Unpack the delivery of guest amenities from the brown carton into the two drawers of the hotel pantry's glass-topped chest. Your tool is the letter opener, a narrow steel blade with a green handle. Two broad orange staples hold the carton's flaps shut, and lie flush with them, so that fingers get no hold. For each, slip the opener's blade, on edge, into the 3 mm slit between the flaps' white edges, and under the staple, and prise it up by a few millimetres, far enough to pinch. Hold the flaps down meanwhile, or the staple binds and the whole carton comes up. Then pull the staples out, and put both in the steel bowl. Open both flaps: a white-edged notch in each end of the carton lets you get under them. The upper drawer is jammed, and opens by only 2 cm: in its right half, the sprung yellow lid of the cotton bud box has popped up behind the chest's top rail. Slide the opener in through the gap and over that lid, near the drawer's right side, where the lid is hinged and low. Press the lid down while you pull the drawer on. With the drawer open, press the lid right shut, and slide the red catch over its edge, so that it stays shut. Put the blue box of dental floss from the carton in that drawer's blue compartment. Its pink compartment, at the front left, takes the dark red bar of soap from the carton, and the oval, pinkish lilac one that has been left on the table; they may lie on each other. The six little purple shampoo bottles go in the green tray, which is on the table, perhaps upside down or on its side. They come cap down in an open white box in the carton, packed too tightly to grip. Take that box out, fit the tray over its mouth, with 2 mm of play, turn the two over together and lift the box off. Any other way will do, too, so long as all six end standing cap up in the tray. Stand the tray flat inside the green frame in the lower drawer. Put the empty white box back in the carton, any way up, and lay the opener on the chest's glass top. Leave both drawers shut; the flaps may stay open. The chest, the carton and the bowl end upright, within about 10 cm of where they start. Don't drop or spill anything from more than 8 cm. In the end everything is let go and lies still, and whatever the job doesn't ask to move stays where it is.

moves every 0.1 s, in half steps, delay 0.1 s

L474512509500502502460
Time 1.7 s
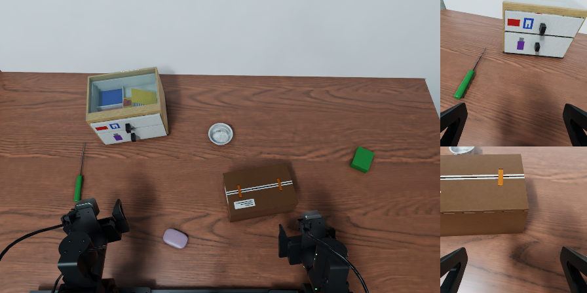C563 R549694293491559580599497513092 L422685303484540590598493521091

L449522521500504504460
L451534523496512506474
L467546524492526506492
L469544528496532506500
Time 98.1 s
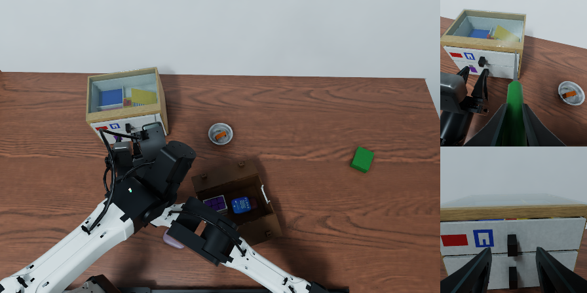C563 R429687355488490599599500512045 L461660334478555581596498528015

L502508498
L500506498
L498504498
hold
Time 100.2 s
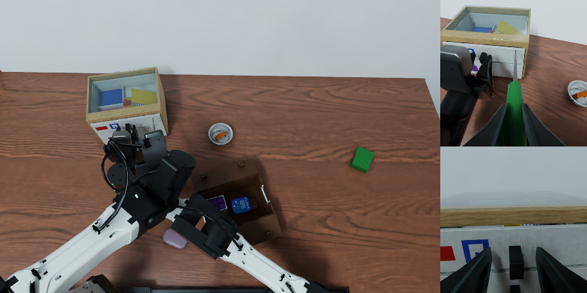C563 R427688364490492599599499510045 L459667334474551582596501529015

R500516506 L502482500506502504490
R500516506 L504484500506502504490
R500514506 L504486498506502504490
R500508504 L502488498
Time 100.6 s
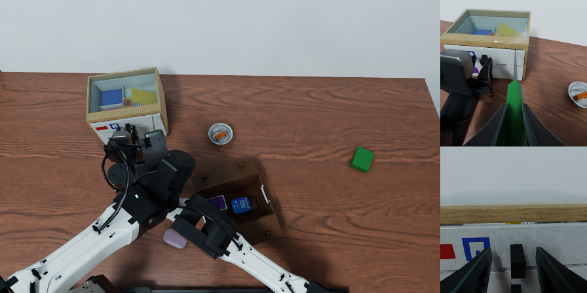C563 R427690365489492599599499511045 L459667334474549583596502529015

L500490498
L500492500
R500496500 L502496500
hold
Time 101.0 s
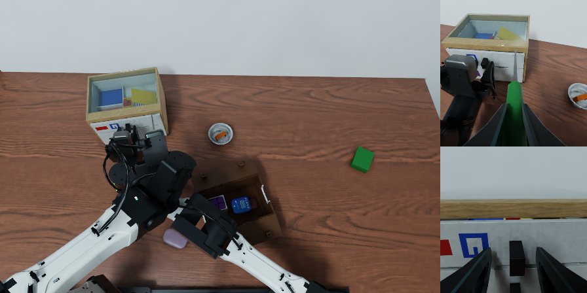C563 R427691365488492599599498512045 L459666334474548584596503528015

hold
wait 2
R500498500498500498464
R500498500498500498464
R500496500500500500483
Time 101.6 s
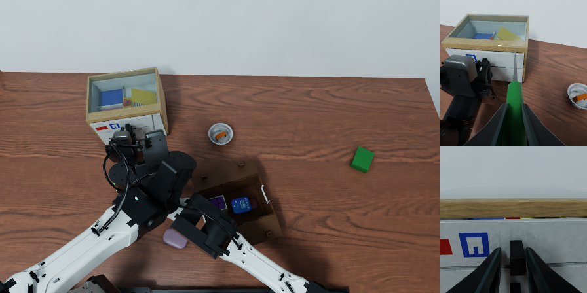C563 R427691365489492599599498511020 L459665334474547584596503528015

R496496498
R496496498
R496496498
R498494500500498498505
R500494502
R500494502
R500494502
R502494494502504498500
R505494486506508498500
R507494478510512497500
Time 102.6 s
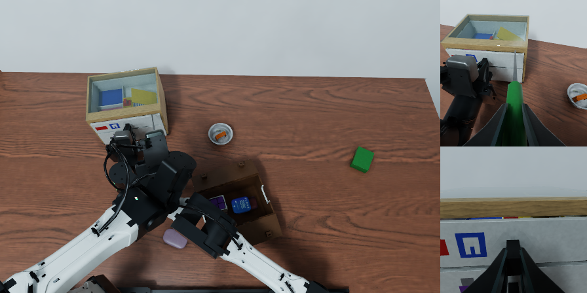C563 R427691365489493599599499511013 L459665334474547584596503528015

R511494473512518497500
R512494469512522497500
R514494465510528497500
R512494469506524496500 L500510500
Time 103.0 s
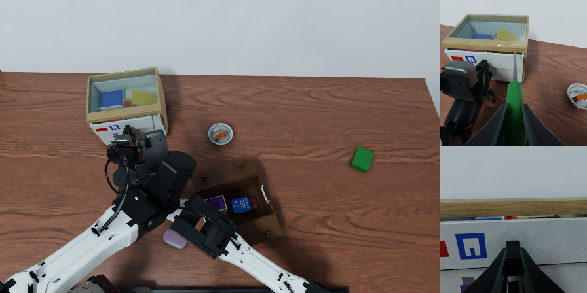C563 R428691364491486599600500509013 L459665334474547584596503528015

R513494475502520496500 L502520500
R511494481500518494500 L500522498
R511494485500516496500 L498530496
R511494485500516496500 L498532498498500502490
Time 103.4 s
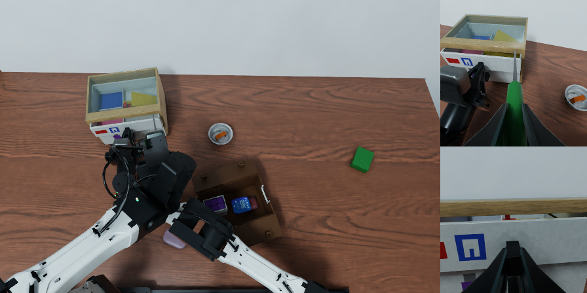C563 R428691362494484599600500506014 L460666334475546585596501528015

R511494487500516496500 L498536498
R511494489500516496500 L496538496496498504490
R512494493500512496500 L498538496494498504490
R514494499498510496500 L498540498494498504490
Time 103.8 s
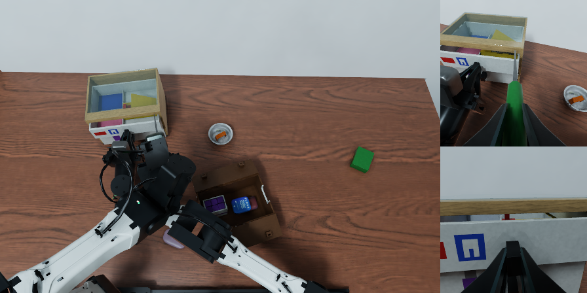C563 R427691360496484599600499503014 L460668334476545586596499528015

R514494503498508498500 L496538498494498506490
R512496503498508498500 L494532498494498506490
R512494503498508498500 L494528498494498506490
R512494503498508498500 L494524498494498506490
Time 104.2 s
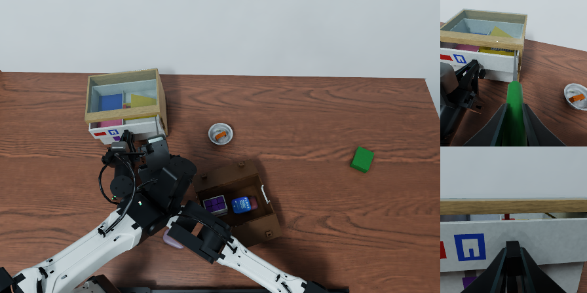C563 R427691360497484599600499503014 L461670334476545586596498528015

R512494503498508500500 L494526498494498506490
R512496503498508500500 L494526498494498506490
R512496503498506500500 L496520498496500506490
R512494503498506500500 L496510500
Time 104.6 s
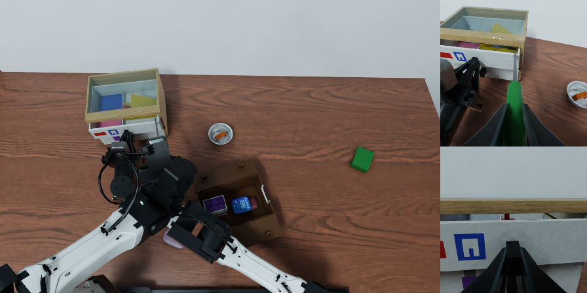C563 R427691360497484599600498503014 L460672334475546585596500528015

R512496503498508500500 L498506498
R512496503498508500500 L498504498
R512494503498506500500 L498504500
R512494503498506502500 L500504500
R512496503498506502500 L500504500
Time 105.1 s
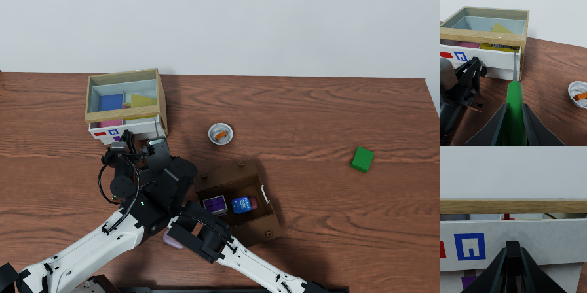C563 R427691360497484599600497503014 L460672334475545585596500528015

R512496503498506502500 L500504500
R512496503498506502500
R512496503498506502500
R512496503498506502500
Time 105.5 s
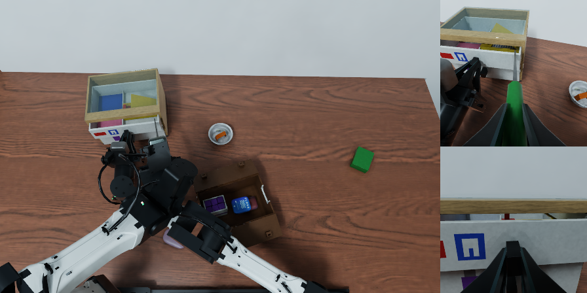C563 R427691360497484599600497503014 L460672334474545585596501528015

R512496503498506502500
R512496503498506502500
R506494504498506502500 L498504506
R500494502498506502500 L495508514
R500494502498506502500 L495510520
R500492502 L491510525
R500494502 L492510529500502500490
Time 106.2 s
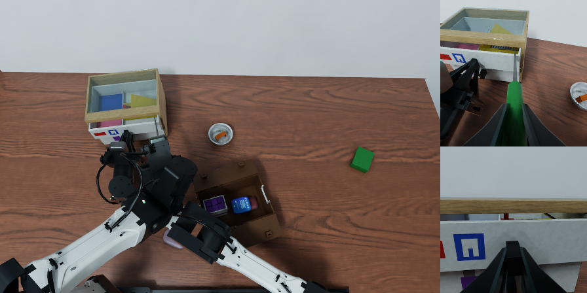C563 R427691360499484599600497501015 L460673336474545586596502528015

R500494504 L494510532502502500490
R502494504 L494512534504502500490
R502492504 L492510536
R502494504 L490508539502502502490
